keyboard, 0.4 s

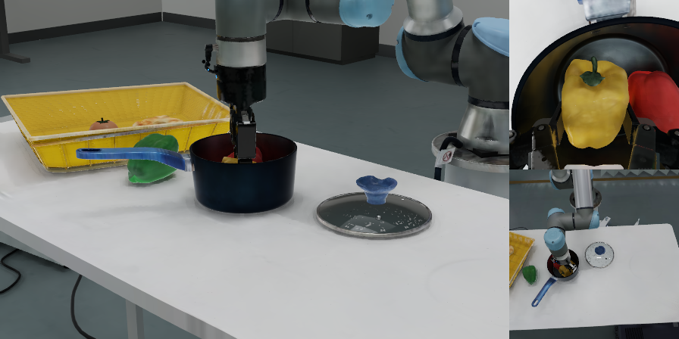R -24 423 1241, 0 100 -1, -11 1 99, 58. Camera 479, 0 32 95, 100 1 0

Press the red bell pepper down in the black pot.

> f1 x35
